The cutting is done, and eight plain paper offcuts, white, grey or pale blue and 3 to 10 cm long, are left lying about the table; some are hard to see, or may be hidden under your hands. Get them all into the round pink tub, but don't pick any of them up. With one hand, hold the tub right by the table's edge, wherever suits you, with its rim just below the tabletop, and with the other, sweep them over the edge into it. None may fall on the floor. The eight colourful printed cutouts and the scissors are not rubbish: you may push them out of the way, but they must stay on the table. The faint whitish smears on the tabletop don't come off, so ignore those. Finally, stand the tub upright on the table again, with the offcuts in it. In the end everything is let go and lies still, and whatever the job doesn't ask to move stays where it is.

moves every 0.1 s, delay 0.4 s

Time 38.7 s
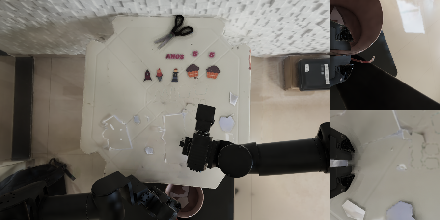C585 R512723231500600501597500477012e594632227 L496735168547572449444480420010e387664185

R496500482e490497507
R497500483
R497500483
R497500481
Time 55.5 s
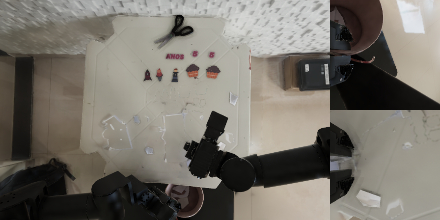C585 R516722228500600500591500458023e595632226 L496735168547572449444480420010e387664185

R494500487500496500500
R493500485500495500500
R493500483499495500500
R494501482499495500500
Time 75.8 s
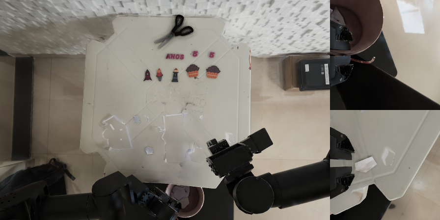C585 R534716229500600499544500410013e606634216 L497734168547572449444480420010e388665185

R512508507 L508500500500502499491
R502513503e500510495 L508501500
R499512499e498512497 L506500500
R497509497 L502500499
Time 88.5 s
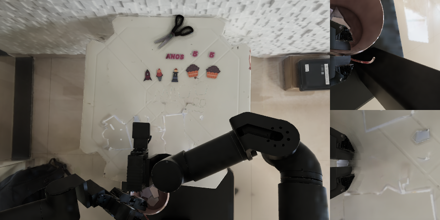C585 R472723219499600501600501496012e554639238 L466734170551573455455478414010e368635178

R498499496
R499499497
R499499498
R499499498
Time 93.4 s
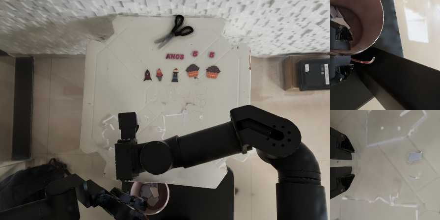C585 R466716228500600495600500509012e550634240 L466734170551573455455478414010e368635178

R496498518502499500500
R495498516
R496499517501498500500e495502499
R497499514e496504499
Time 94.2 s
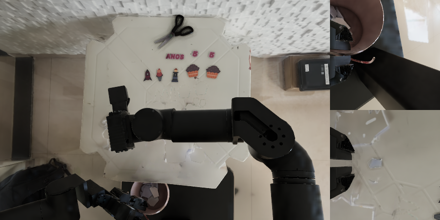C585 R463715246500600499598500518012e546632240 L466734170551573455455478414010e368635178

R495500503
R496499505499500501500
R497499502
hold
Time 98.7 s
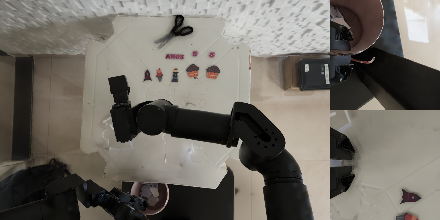C585 R460722263495598519598502518012e545644235 L466734170551573455455478414010e368635178

R499496497508499501500
R501499496
R501499501
R501499502
R501499502
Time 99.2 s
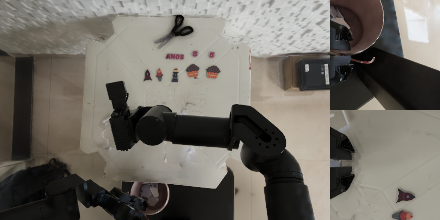C585 R459721262493596529598501520012e546645235 L466734170551573455455478414010e368635178

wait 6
R501502501
R501505501501500499500
R501505499
R500504495499500500500
R499502492497500500500e499491504
R500501489496500499500e499489505
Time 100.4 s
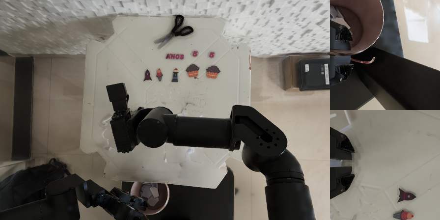C585 R460722264495595530598500519012e547645235 L466734170551573455455478414010e368635178

R502500488497499498500
R501501485496499499500
R502501484495499500500
R503501483494500499500e501494503
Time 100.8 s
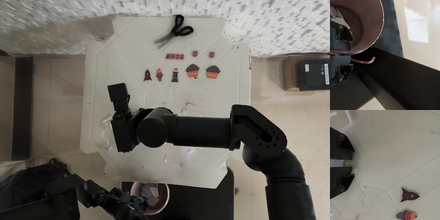C585 R461722261496596526598499519012e547644235 L466734170551573455455478414010e368635178

R503501482494500499500e500492504
R503501483495499499500
R503501482494499499500
R503501483494500498500
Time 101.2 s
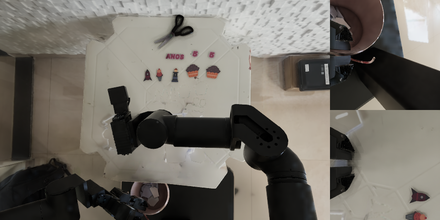C585 R461722256496598519598500518012e547643236 L466734170551573455455478414010e368635178

R502501482494500499500e499493503
R502501481494500499500e499491504
R504501483495499498500
R503501482495499499500
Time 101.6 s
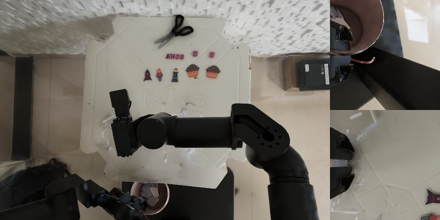C585 R463722249498599512598499519012e547641237 L466734170551573455455478414010e368635178

R502501481496499499500
R503501481496500499500e501495502
R503501481e502494503
R504501483
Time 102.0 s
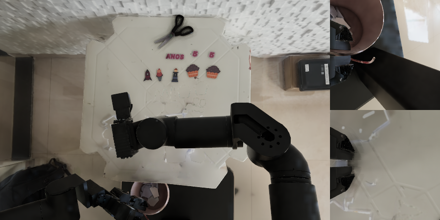C585 R464723242500600503598500519012e548639238 L466734170551573455455478414010e368635178

R504501481
R504501481
R504501481
R504501480e501496502
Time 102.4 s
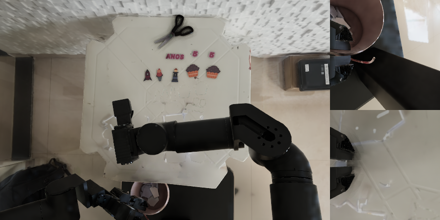C585 R465723236500600501598500518012e548638238 L466734170551573455455478414010e368635178

R504501480e500494502
R504501482
R503501481
R504501481
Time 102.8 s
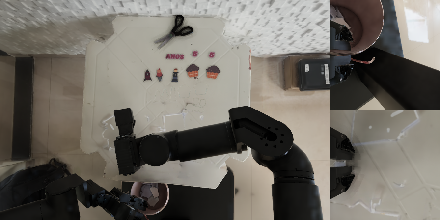C585 R466723229500600500598500518012e550639238 L466734170551573455455478414010e368635178

R504501480
R504501480e498497501
R504501480e497495502
R504501481
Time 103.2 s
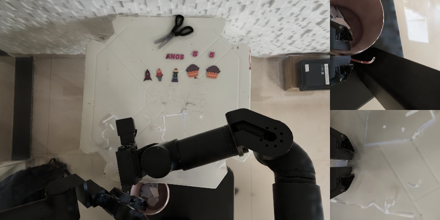C585 R468722222500600501598500519012e550638238 L466734170551573455455478414010e368635178

R504501480
R504501480
R503501479
R503501479
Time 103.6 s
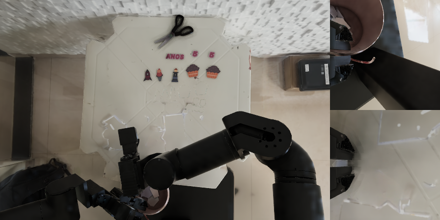C585 R469723216500600501598500518012e550638238 L466734170551573455455478414010e368635178

R504501478e494498500
R504501479e493497501
R504501480
R504501480
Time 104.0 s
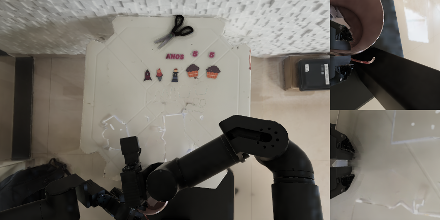C585 R470722209500600501598500518012e549639237 L466734170551573455455478414010e368635178

R504501480494499499500
R504500482488499498500
R502494493492500498500
R499487501
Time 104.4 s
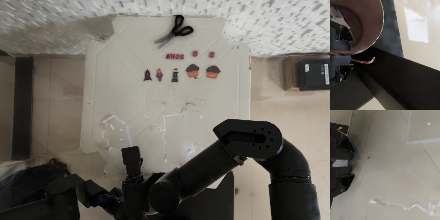C585 R472722201500600499598500519012e548640237 L466734170551573455455478414010e368635178

R510486508
R523488514
R530490517
R529490516502502501500
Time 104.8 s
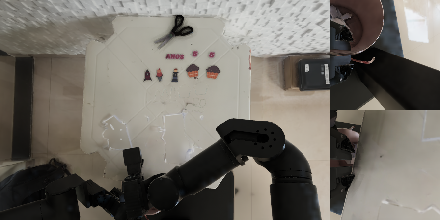C585 R473720198503599490598499519012e551640237 L466734170551573455455478414010e368635178

R529491517504503501500
R529492515504503501500e529477502
R530492515504503501500e529473501
R532492517505502500500
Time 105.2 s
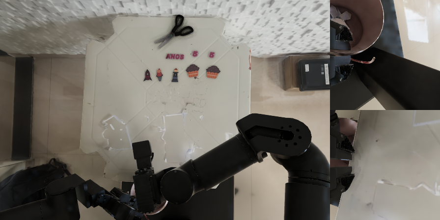C585 R484716205502600492598499517012e561635238 L466734170551573455455478414010e368635178

R531493517504502500500
R530493516503503500500
R530493516504503500500e530476491
R530493515504503500500e528474490
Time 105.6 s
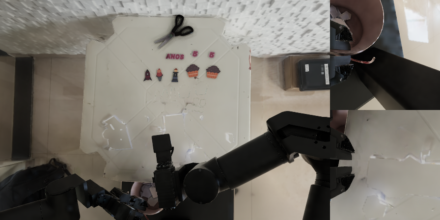C585 R496713212501600498599499513012e575626238 L466734170551573455455478414010e368635178

R532493516504503500500
R531493517504503500500
R530493516504503500500
R530493516504503501500
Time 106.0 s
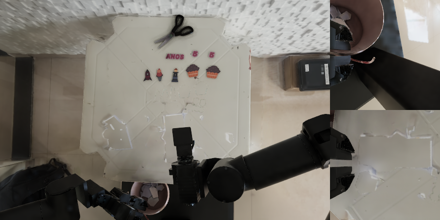C585 R510709220500600504600499508012e590618233 L466734170551573455455478414010e368635178

R530493516504503501500
R528493515504503500500
R517496509
R513497506501501500500
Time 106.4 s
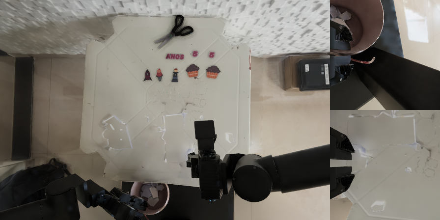C585 R523706227500599511600500503012e602612225 L466734170551573455455478414010e368635178

R514497507502501500500
R514497509
R511498505501501500500
R509498505
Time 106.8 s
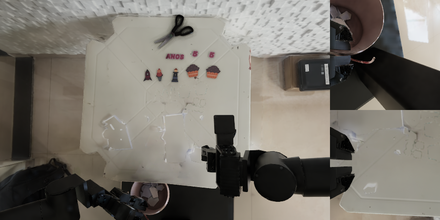C585 R530704231500599514600499501012e609609217 L466734170551573455455478414010e368635178

R507499503501501501500e505494493
R506499503
R507499503
R506499503501501500500
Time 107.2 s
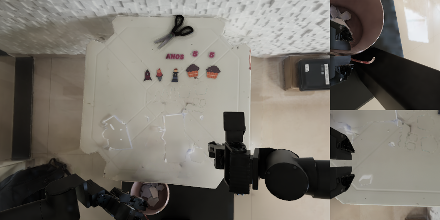C585 R535703234501599516600499499012e613608213 L466734170551573455455478414010e368635178

R506499503
R504500500
hold
hold
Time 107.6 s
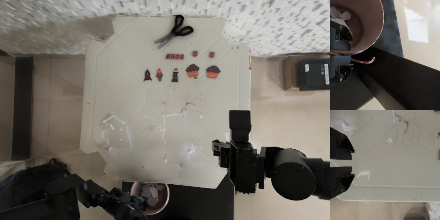C585 R537703236500598518600500498012e615606210 L466734170551573455455478414010e368635178

hold
hold
L494501487502499500491
L489501474503499500491
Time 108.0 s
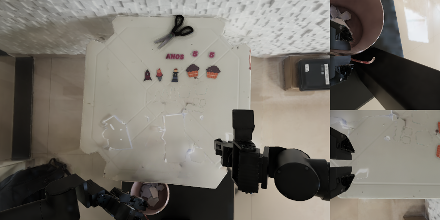C585 R538703236500598518600500498012e616606209 L466734170551573455455478414010e368634177

L484495464503500501491
L483489466504501500491
L479471478506501500491
L476456490508500500491
L476449497510500500491
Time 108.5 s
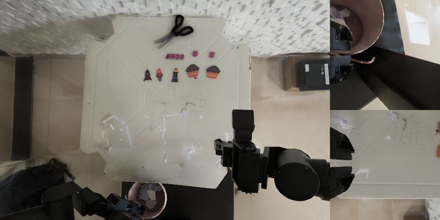C585 R538703236500598518600500498012e616606209 L462734163551576460456483412010e366626175

L476449497509500501491
L476450503506498501491
L476451510503497501491e536415504
L477455520502495501491e543425502
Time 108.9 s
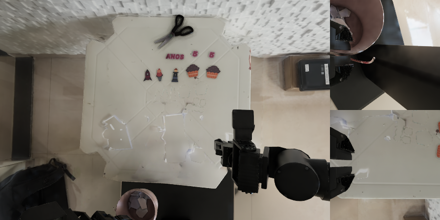C585 R538703236500598518600500498012e616606209 L453719158552580469456494411010e366601173

L479457525501494501491
L492474532501495501491
L504490536501497501491
L513495535501498500491
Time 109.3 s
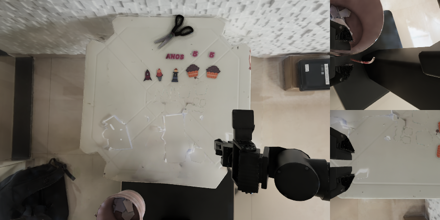C585 R538703236500598518600500498012e616606209 L444696163554581477461499408010e378569173

L516498534
L519500533501499500491
L520501534501498499491e487516511
L513500521e493510511
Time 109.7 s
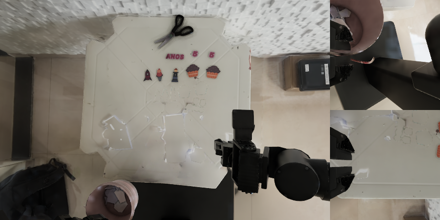C585 R538703236500598518600500498012e616606209 L445691176553582480467499406010e383561173

L512501520501500500491
L515502528501498500491
L520501532
L512500521
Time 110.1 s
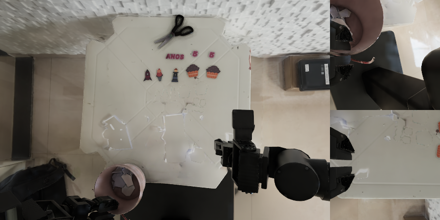C585 R538703236500598518600500498012e616606209 L451691186554582481469499405010e379566175

L511501519501499499491
L511503521e491519513
L513502521500499500491e492520514
L510502517
